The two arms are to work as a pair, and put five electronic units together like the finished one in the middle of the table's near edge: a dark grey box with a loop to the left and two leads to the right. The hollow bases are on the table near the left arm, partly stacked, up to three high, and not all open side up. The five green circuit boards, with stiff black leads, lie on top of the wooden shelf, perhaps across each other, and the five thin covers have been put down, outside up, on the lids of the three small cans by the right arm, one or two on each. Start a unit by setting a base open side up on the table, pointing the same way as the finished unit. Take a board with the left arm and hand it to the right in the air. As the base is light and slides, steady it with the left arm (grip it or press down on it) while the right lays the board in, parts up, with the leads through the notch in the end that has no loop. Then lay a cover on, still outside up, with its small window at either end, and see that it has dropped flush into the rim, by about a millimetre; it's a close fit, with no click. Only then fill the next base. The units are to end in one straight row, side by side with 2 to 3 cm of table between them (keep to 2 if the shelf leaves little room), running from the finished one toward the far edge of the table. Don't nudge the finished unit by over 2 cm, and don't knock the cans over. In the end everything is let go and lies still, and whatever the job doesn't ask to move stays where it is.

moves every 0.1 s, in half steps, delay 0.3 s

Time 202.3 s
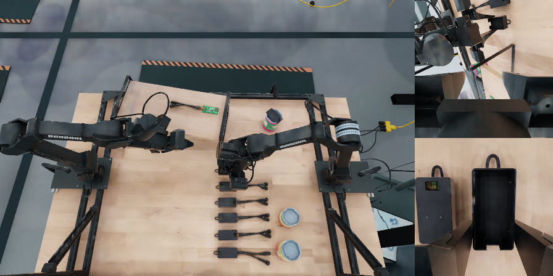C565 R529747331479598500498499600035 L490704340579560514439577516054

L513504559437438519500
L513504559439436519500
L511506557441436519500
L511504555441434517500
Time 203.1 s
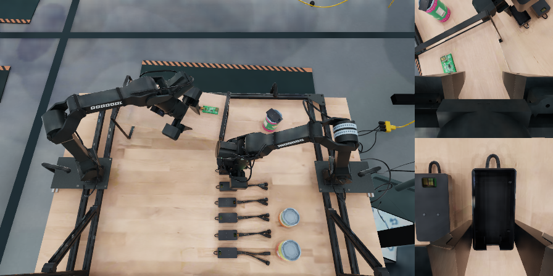C565 R529748331481598500497500600035 L495706363550587503460527412054

L503502518480476507500
L502500504494492502500
hold
hold
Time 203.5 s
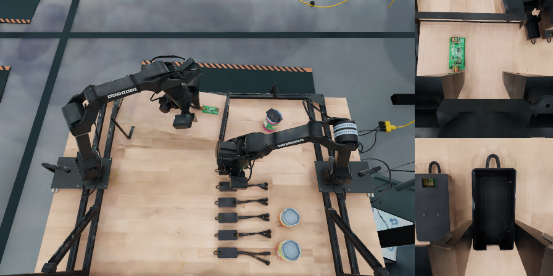C565 R529747331481598500497500600035 L496706370543590496487503401054

hold
hold
R502516500 L519508521
R502532498 L538516542
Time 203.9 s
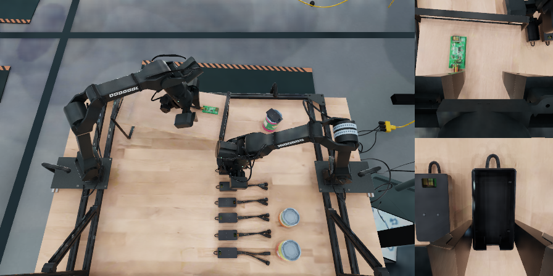C565 R529747331481598500497500600035 L497706370543590495490499400054

R504534498 L547520555
R502526498500498500490 L545522551
R500514498 L532524534
R500506500 L517526521
R502502500500500500514 L506528508
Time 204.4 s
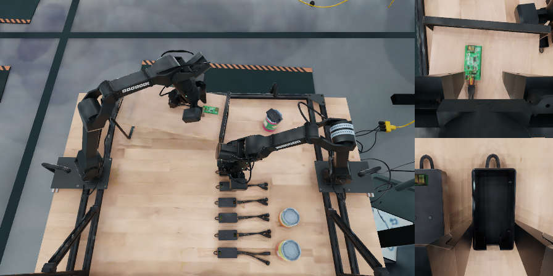C565 R530752331480598500497500600035 L502709377543590495491499400054

R502502498500500500514 L502530502
R500502500500500500512 L500520500
L500506500
hold
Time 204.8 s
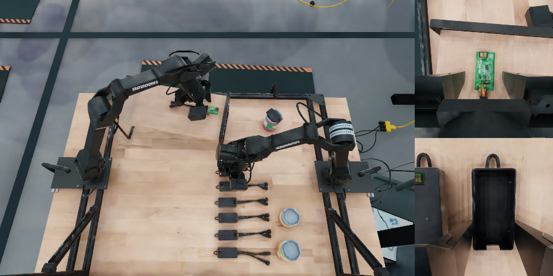C565 R530753331480598500497500600036 L507714382542590495491499400054

L500504500
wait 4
R502474498 L500502500500500500460
R506448496500500504500 L502500498500502500460
R523424475498500528485 L500502500500502500460
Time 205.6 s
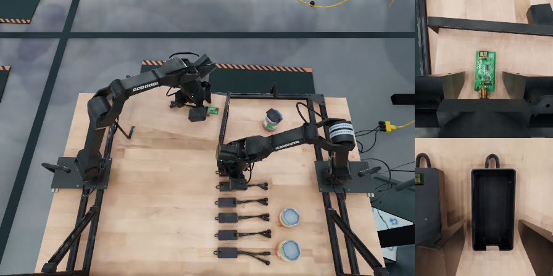C565 R530753331480598500497500600047 L507716382543590496491499400054

R543416454497500550485 L500500500500500500472
R547424448497500556490 L500502498500500500472
R543434454497502552500 L500500500500500500472
R532452468500502540500
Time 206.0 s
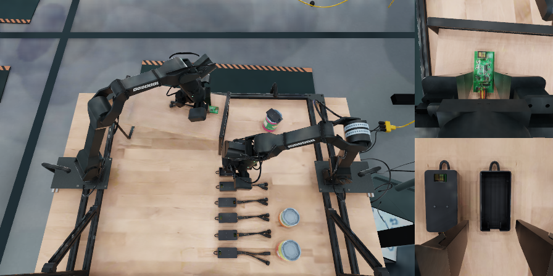C565 R531744330473596500497500600043 L507716382543590495490500400030

R523466475500500528500
R513482489499500514500
R504494498
hold
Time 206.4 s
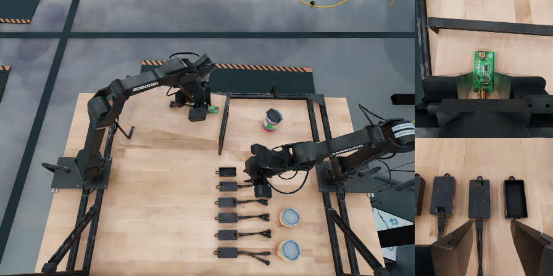C565 R540731320440580498497500600033 L507716382543590496490500400030

hold
hold
hold
hold
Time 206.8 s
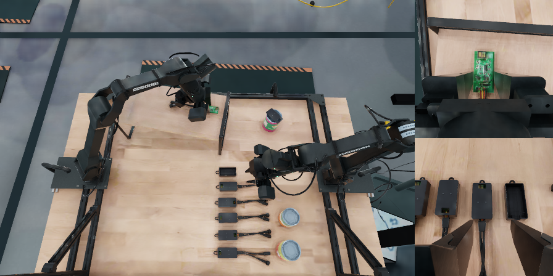C565 R541730319437578498497500600033 L507716382543590496490500400029

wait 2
L498474496500502500490
L496446492500504500490
L487448449506538502490
L475466405512572503490
L470486378514592501490
L467496376514592501490
L467500378512592497490
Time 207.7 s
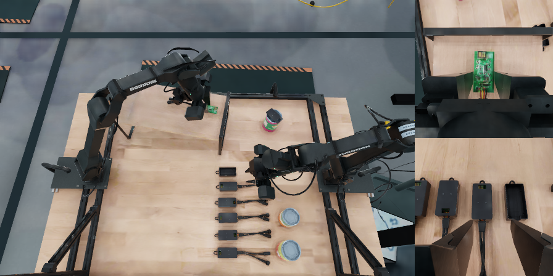C565 R541730319437577498497500600033 L505709375540591490474501403029

L467500376510594497490
L467498376508594492490
L465496376506594492490
L467500376503594490490
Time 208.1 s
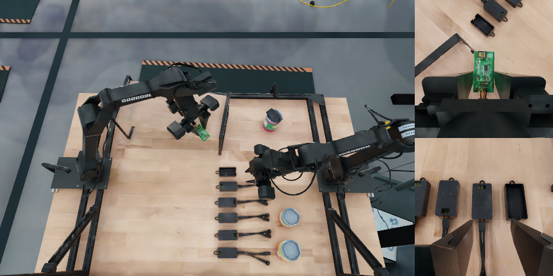C565 R541730319437577498497500600033 L499709350529592475421508439029

L467502376501594490490
L464532384498590494490
L468558396498588498490
L477596443499558510490
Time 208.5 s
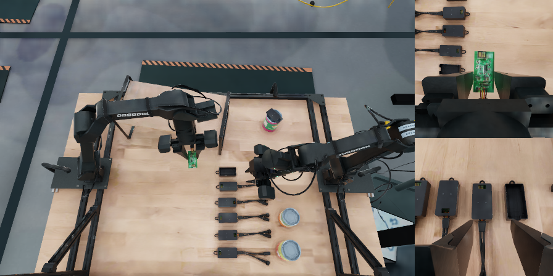C565 R541730319437577498497500600033 L492709325513592463401514500029

L489620483503532518490
L497618514505510520490
L499604520503502518490
L501574516501500510490
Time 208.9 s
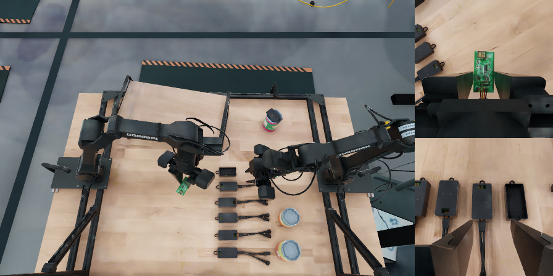C565 R541730319437577498497500600033 L486719308493591460413515548029

L501554512502500508490
L502540506
L504538504502500502490
L502536502
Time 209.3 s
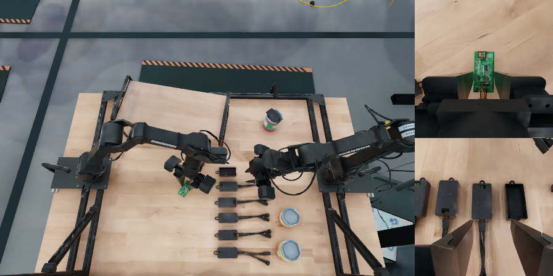C565 R541730319437577498497500600033 L486742312480590462414502550029

L502534502
L500518502
L502504500
L504496500500500498516
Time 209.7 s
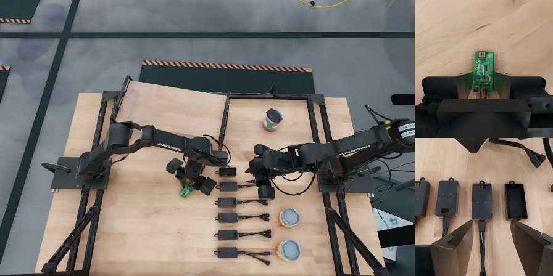C565 R541730319437577498497500600033 L486750312478590463414500551029

L502498502500500500516
L502498500500500500514
hold
hold
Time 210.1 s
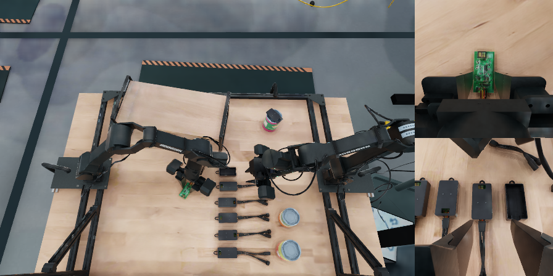C565 R541730319437577498497500600033 L486752312478590463414500551030

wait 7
L500500502
L500498502
L500500500519500487500
L500500500539500476500
L502502500548498471500
L502504502546498472500
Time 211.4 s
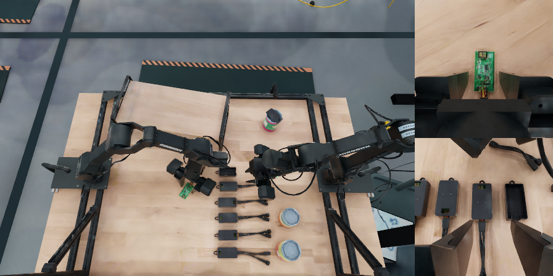C565 R541730319437577498497500600033 L486752312478590463414500551044

L500504502541500474500
L500504502541500476500
L500502502541498476500
L500498500539500476500
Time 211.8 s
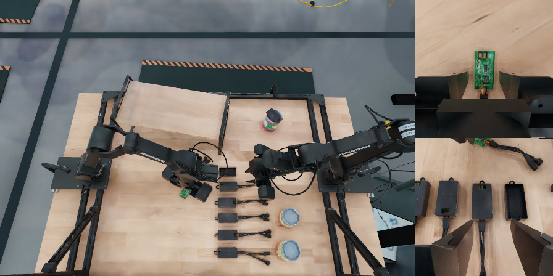C565 R541730319437577498497500600033 L486752312496600493414500551044

L500498500539500478500
L498498500539500478500
L498498502539498476500
L498500502537500478500
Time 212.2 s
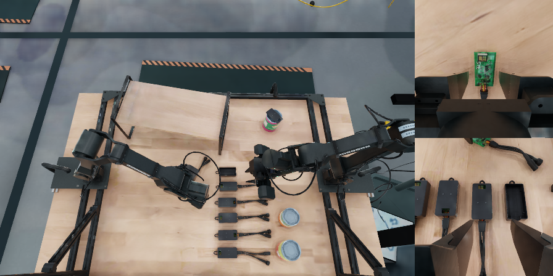C565 R541730319437577498497500600033 L486752312511598518414500551044

L500504502523500487500
L500510502508500496500
L498510502
L498508502
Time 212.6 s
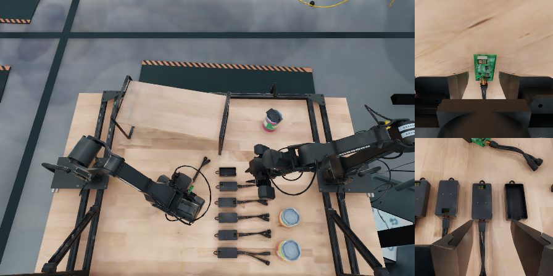C565 R541730319437577498497500600033 L486752312526585545414500551044

L498504500
L498504502
hold
hold
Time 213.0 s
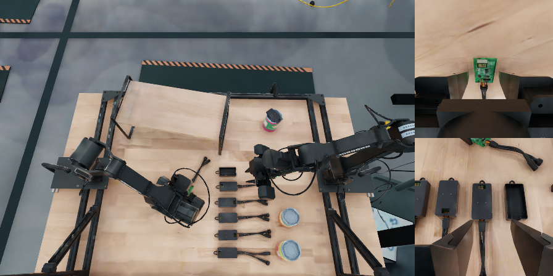C565 R541730319437577498497500600033 L486753312527584546414500551044

L498502502
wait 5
L500502500500500500460
L500500500500500500460
L500500500498500500469
L498502500498500500472
L498502500500500500472
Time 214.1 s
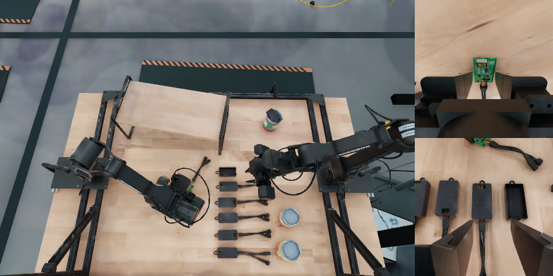C565 R541730319437577498497500600033 L486753313527584547414500550031

L498502500500500500472
hold
hold
hold
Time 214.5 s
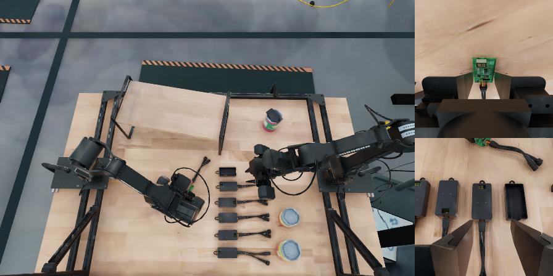C565 R541730319437577498497500600033 L486753313528584546414500550029

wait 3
L500476500
L500450500
L518434503492526508490
L534434510485550515490
L549454515487574511490
L553476515490582501490
L559488517500586492490
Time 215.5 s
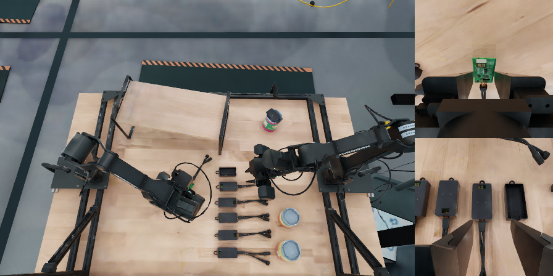C565 R541730319437577498497500600033 L488744313528587541419499559029

L567486518507588484490
L587486515507572482490
L605490514505556486490
L602494507502528492490
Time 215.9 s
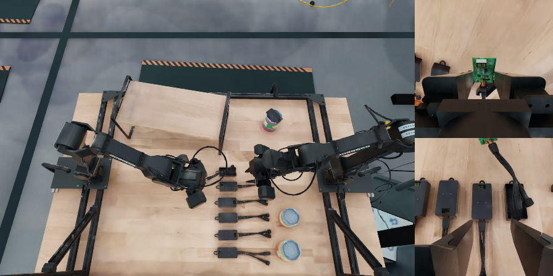C565 R541730319437577498497500600033 L499739317544588516464501593029

L586498505500510496490
L562498499
L546498500
L522498501
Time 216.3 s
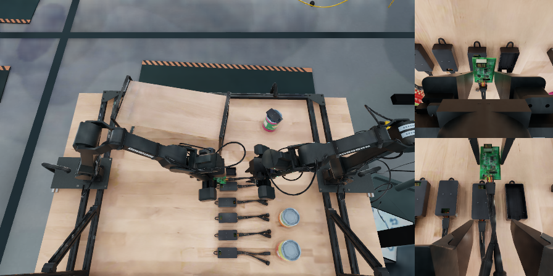C565 R541730319437577498497500600033 L518738319554584502496500600029

L506498498
L500500500
hold
R486520499
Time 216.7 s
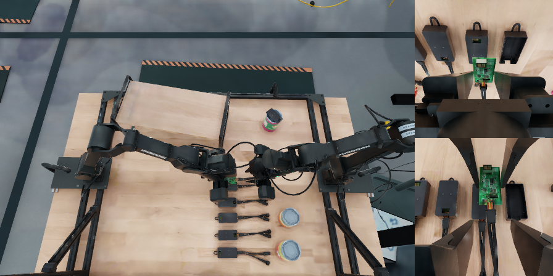C565 R541730319437577498497500600033 L525738320554584502495501600029

R470542500496500500500
R476548501
R488542501
R498526500500500500467
R500510500500500500467
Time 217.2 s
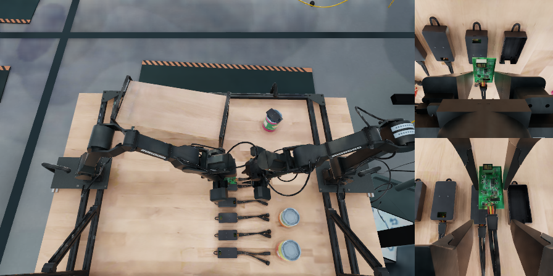C565 R537734319437577497498502600033 L525739320554584502495501600029

R500500500500500500480
R500500500500500500489
R500500500500500500489
R500502500500500498489
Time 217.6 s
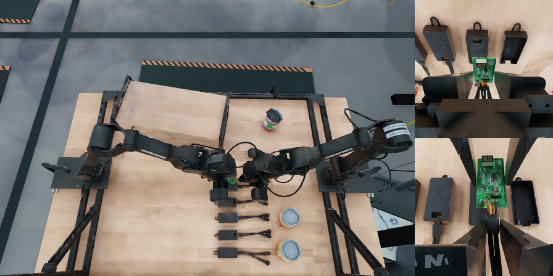C565 R537739319436577497498502600012 L525738320554584502496501600029

hold
hold
hold
hold
hold
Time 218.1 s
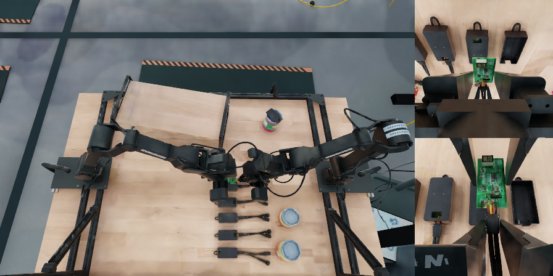C565 R537739319437577497498502600012 L525738320554584501496501600029

hold
L500500500500500500521
L500500500500500500521
L500500500500500500519
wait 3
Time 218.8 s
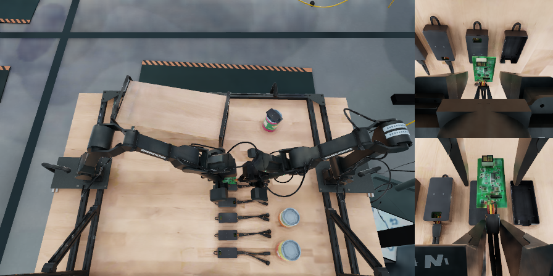C565 R536739319437578497498502600012 L526738320554584501496501600047

hold
L474498499
L444496497
L428524504501500484500
L425550510502500468500
L454552542502500470500
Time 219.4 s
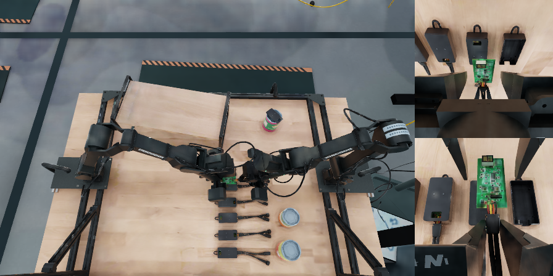C565 R536739319437578497498502600012 L524738320554584501496501600049

L486538573501500478500
L513522563501500486500
L516520531
L523512511
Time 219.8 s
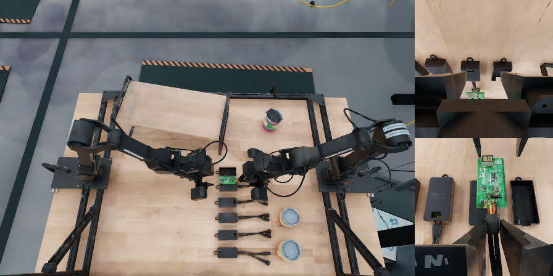C565 R536739319437578497498502600012 L511745325568574502496501600049

L524516505
L528516500
L530518500
L518512501500500500460
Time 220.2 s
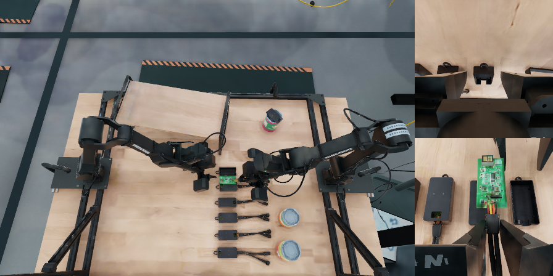C565 R536739319437578497498502600012 L514749331570571502496501600049

L506504500500500500460
L502498500500500500464
L502500500500500500466
L500500500500500500466
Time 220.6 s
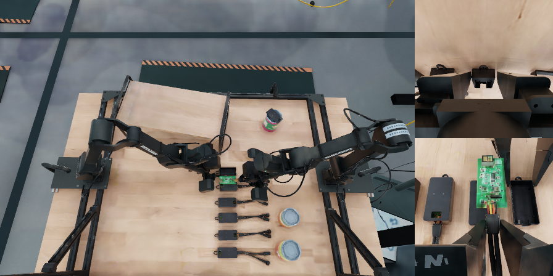C565 R536739319437578497498502600012 L519752332570571502496501600036

L500502500500500500466
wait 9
R501512522
R502522544502500502490
R505530556
R507530556504500500490
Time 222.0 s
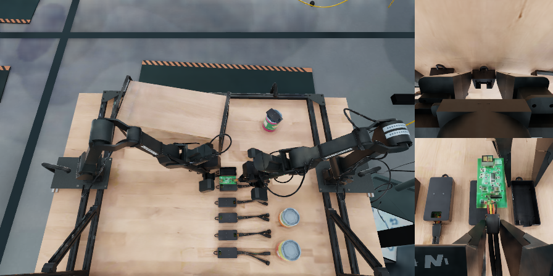C565 R536739319437578497498502600012 L519752332570571502496501600035

R504526538
R503524520
R500524506
R500526502
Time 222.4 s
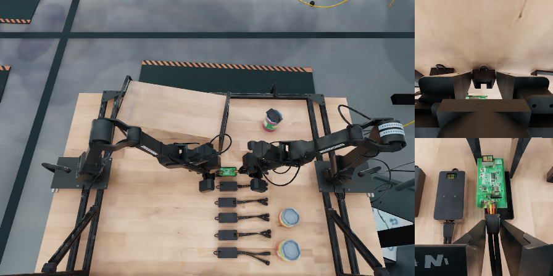C565 R537744330436577498498501600012 L519752332570571502496501600035

R500516500
R502506500
hold
hold
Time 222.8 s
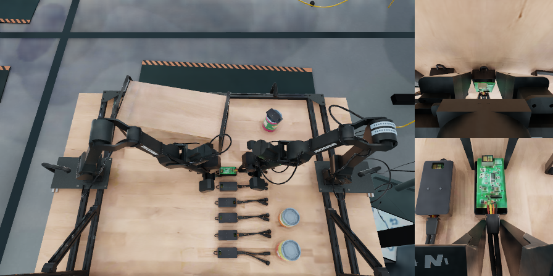C565 R537749331436577498498501600012 L519752332570571502496501600035

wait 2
R500502500
R502504500
R502508500
R502512500502498498490
R500510500
R500508500
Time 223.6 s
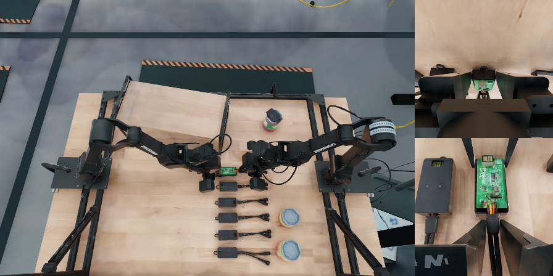C565 R538749331436577498498501600012 L519752332570571502496501600035

R500510500
R502512502
R502512500
R502514502
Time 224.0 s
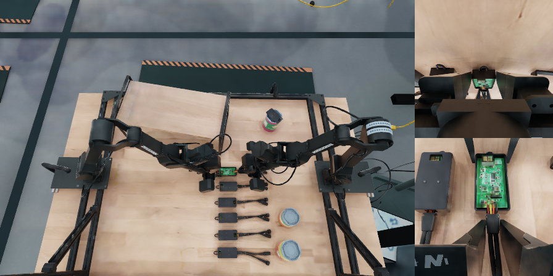C565 R538751331437577498497500600012 L519752332570571502496501600035

R500500500
R500500500
hold
hold
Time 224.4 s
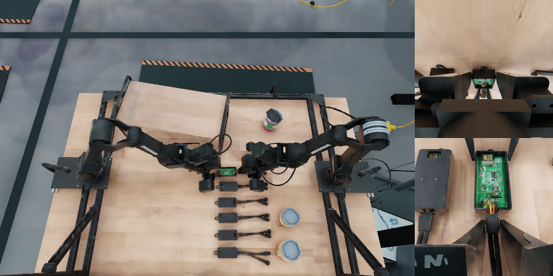C565 R537752331436577498497500600012 L519752332570571502496501600035

hold
hold
R500502500500500500517
R502502500500500500517
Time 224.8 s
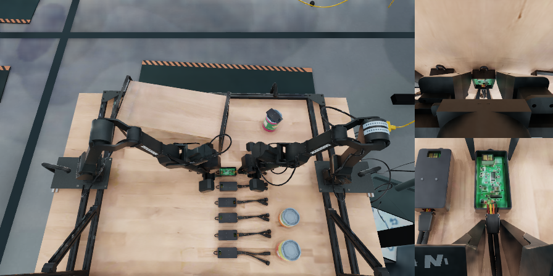C565 R538752331437577498497500600012 L519752332570571502496500600035

R500500500500500502514
hold
hold
hold
hold
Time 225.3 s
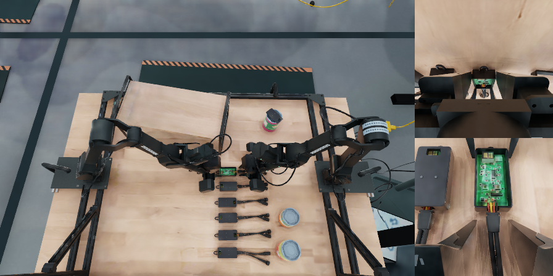C565 R538753331437577498497500600027 L519752332570571502496500600035

R508472502 L498500500500500500515
R516444505500502498500 L498500500500500500515
R536430538497518490518 L488482495500500500514
R552428571491534481518 L481460489
R565434598489548475511 L475458449
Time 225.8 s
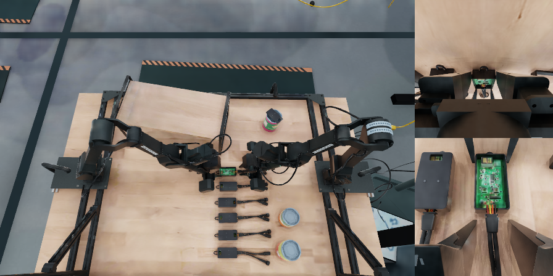C565 R539749332436577498497500600027 L519752332570571502496500600041

R569438604490552471500 L471468410
R570444608488554471500 L452452419
R570444608488554471500 L435434448500502502500
R570454608488554471500 L415428481
